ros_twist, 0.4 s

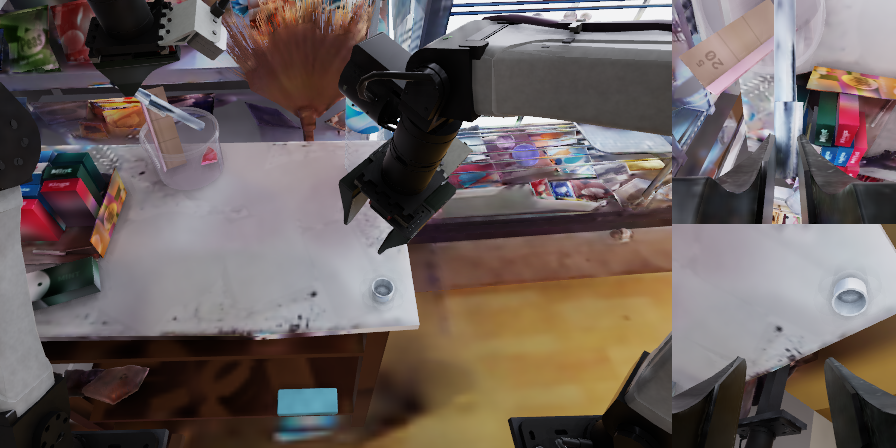R 251 -43 110, 18 11 -98, -69 -70 -20, 55. L 429 273 211, 20 -3 -98, -98 -6 -20, 14. Camera -87 18 546, 62 -3 -78, -3 -100 2

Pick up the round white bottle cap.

right_twist: {linear: {x: -0.024, y: -0.008, z: -0.017}, angular: {x: -0.11, y: 0.03, z: 0.09}}
right_gripper: {position: 0.055}
left_twist: {linear: {x: 0.001, y: 0.000, z: 0.001}, angular: {x: 0.01, y: 0.00, z: -0.01}}
left_gripper: {position: 0.000}
